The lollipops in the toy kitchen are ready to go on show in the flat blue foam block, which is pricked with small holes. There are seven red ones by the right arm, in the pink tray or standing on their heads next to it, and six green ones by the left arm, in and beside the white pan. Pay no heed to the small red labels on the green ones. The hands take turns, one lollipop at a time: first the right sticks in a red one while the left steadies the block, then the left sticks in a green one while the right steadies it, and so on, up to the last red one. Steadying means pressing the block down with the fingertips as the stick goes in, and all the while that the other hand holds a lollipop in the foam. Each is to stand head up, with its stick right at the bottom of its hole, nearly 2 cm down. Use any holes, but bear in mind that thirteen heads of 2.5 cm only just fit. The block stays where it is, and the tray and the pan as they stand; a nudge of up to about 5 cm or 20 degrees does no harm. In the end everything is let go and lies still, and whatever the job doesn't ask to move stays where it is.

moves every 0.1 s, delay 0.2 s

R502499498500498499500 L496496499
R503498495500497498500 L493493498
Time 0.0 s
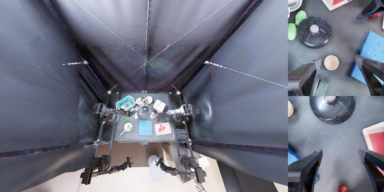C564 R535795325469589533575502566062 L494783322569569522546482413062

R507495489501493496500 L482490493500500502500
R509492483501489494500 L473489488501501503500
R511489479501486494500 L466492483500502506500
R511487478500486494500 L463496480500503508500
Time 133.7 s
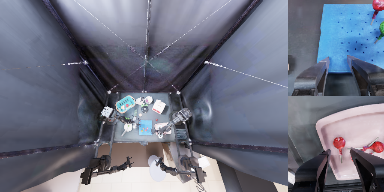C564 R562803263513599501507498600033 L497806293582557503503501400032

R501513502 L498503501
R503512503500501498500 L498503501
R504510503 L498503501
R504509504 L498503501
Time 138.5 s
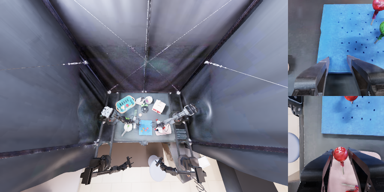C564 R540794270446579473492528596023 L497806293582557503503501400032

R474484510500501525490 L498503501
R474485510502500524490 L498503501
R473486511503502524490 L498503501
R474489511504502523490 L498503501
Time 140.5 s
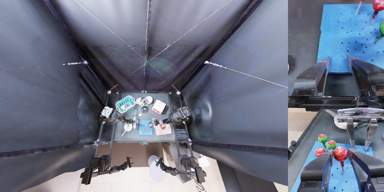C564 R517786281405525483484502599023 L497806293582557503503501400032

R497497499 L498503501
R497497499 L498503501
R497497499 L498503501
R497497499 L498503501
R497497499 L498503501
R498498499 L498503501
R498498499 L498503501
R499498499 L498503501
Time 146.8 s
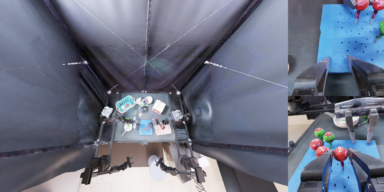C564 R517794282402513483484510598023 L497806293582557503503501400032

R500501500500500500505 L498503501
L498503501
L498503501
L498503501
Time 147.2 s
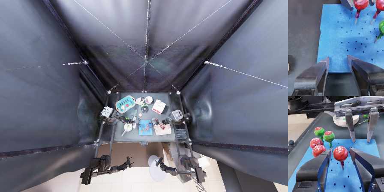C564 R517795282402514483485510598031 L497806293582557503503501400032

R504495501 L498503501
R508491501 L498503501
R514477502501502502500 L497498501
R517465503503504504500 L495492501
R514470500502503503500 L495492501
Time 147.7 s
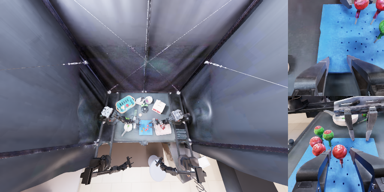C564 R519793283402514485486509599031 L497806293582558503503501400032

R513469501503507502500 L495486499498500501500
R513465504504512502500 L496480497496499500500
R513464503504512502500 L497476497495499499500
R514472504502514497500 L495478496489497500519
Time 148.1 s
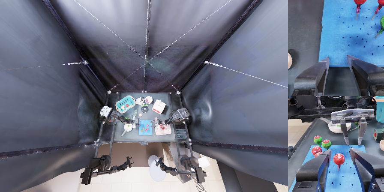C564 R524782285401512495496503600031 L494804294579562503504499400032

R513478507500517493500 L491481494484496503519
R512489505496517489500 L490483496481494505511
R511497503494516486500 L489484497481493506500
R509507503493514484500 L488486497481493506500
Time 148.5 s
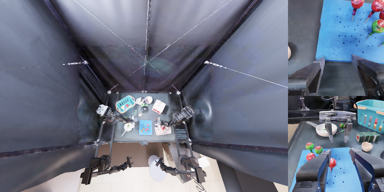C564 R529775288403519515515499599031 L490800292575566496510483402050

R508512502492513483500 L488486496481493507500
R506522501492511482500 L488486496483493508500
R505528499492510482500 L488487497484493509500
R503534499493509483500 L488487497485492509500
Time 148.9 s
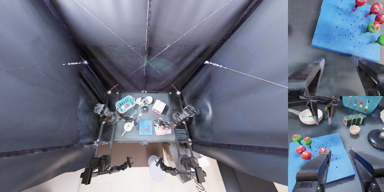C564 R533780291414541530532499595031 L484798291568572487523462411050

R502539502494509483500 L490486497486491509500
R499529502496506487500 L494487497491494506500
R494529501497503494500 L496487498494496505500
R490533501 L497485497493495505500
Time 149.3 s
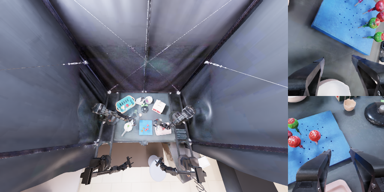C564 R535793292427559535542497591031 L478796289559578480539451422050

R488533502 L498485498493494505500
R491524501 L496483497492493508500
R495516500 L493483496492491511500
R497510499 L491482496493490513500
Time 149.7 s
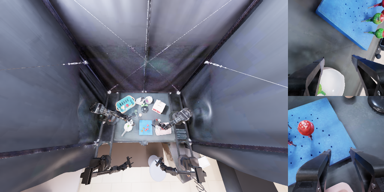C564 R533803293429561535543499590031 L473795288551583477551449431050

R498508500 L490483496494489514500
R499506500 L490483496496489514500
R499505500 L489483495498490514500
R499503500 L488483494501490514500
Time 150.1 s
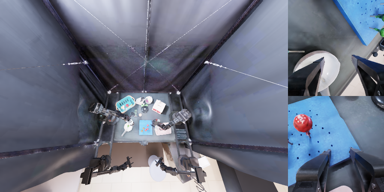C564 R532806293428560535543499590031 L467792287536590476572457446050

R499502500 L488483493503490514500
L488484494505490514500
L488484495507490514500
L488487495509490514500
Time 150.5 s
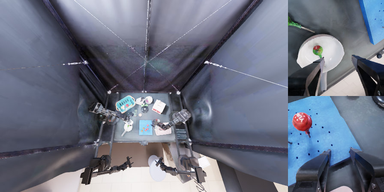C564 R532806293428560535542498591031 L460789285519596482587475458050

L488489495511490513500
L490494495511492510500
L493498496510494508500
L499504497507497503500
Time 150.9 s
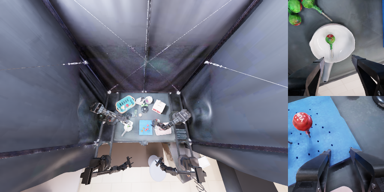C564 R532807293428560535542498591031 L454787283502600494595497469050

L503507498503499500500
L507507499
L505507499
L504507500
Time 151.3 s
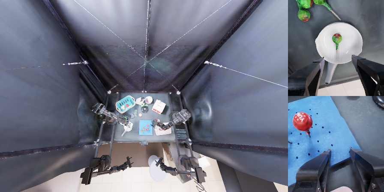C564 R532807293428560535542498591031 L453790282498600499596502472050

L503506500
L503506501
L503506500
L503504500
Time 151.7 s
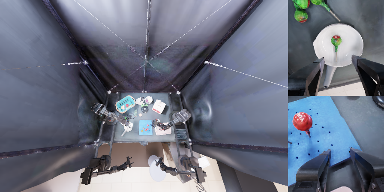C564 R532807293428560535542498591031 L453793282498600499596502472050

L503502500
L503500500
L503499500
L503498500
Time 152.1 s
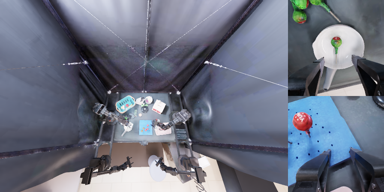C564 R532807293428560535542498591031 L453795282498600499596501472050

L503498500
L503498500
L502498500
L502498500
L503498499
L503498499
L502498500
L502498499
L502498499
L502498499
L502498499
L502498499
L503498499
L502498499
L502498499
L502498499
L502498499
L502498499
L502498499
L502498499
L502498499
L503499501498500501483
L502501503496500502483
L503503506491500504490
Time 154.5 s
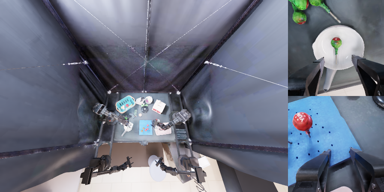C564 R532807293428560535542498591031 L453795282498600499596502472043

L503505509487499506500
L502514510484497506500
L500521509484496506500
L500517504489497503500
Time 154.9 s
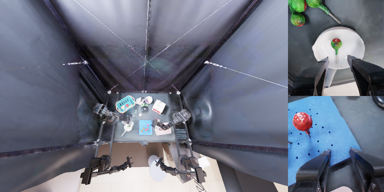C564 R532807293428560535542498591031 L454798286492598484595503470034

L499515500493497502500
L498514497496498501500
L499514498497499501500
L500512499
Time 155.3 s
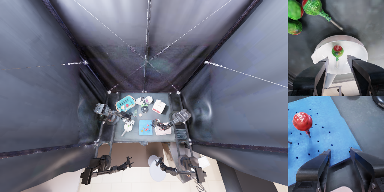C564 R532807293428560535542498591031 L454803286490596475596503472034

L499510500498499500500
L499509499
L499509499
L499509499
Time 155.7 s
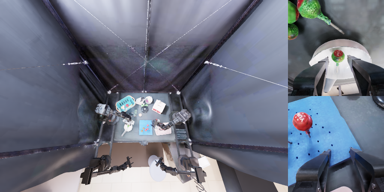C564 R532807293428560535542498591031 L453806285490596474596503472034

L498507499
L498505499
L498503499
L498502499
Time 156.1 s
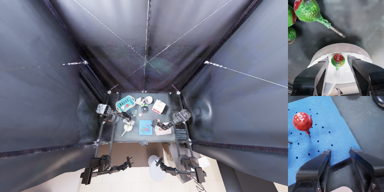C564 R532807293428560535542498591031 L453809285490596474596503473034

L499501499
L498501499
L498501499
L498501499
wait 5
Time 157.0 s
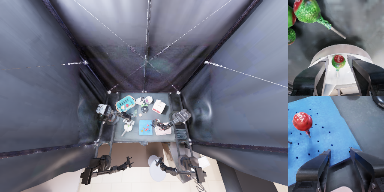C564 R532807293428560535542498591031 L453809285490596474596503473034

hold
hold
L501500500500500500476
L501500500500500500476
L500500500500500500483
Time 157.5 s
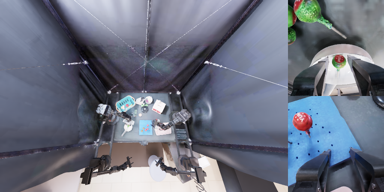C564 R532807293428560535542498591031 L453809285490596474596503473027

L500500500500500500483
L501500500500500500483
L501498501
L500496501
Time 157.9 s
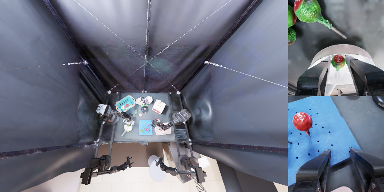C564 R532807293428560535542498591031 L453809285490596474596503473027

L502487503
L503477506
L512472507500502493490
L519472508501504487490
L523478505502507481490
